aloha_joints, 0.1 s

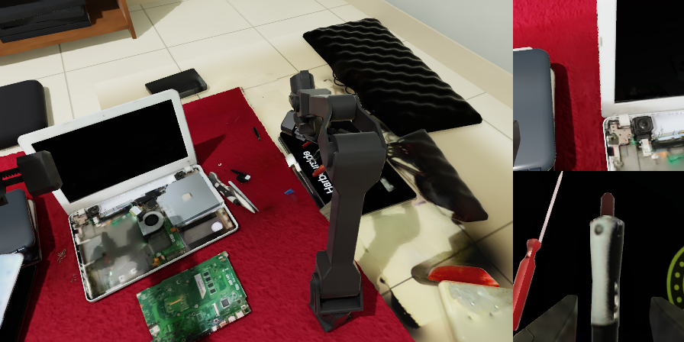R joints -21 108 73 -31 23 35, 374 -447 66, 20 -50 -84, -89 -46 6, 30. L joints -1 71 74 -44 0 1, 354 219 284, 76 -2 -65, -4 -100 -1, 86. Camera -127 -5 707, 58 -28 -77, -44 -90 0
[-0.025, 1.232, 1.290, -0.774, 0.002, 0.013, 1.00, -0.366, 1.893, 1.267, -0.533, 0.405, 0.619, 0.35]

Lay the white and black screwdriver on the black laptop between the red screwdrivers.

[-0.025, 1.232, 1.290, -0.774, 0.002, 0.013, 1.00, -0.376, 1.894, 1.338, -0.632, 0.383, 0.659, 0.35]
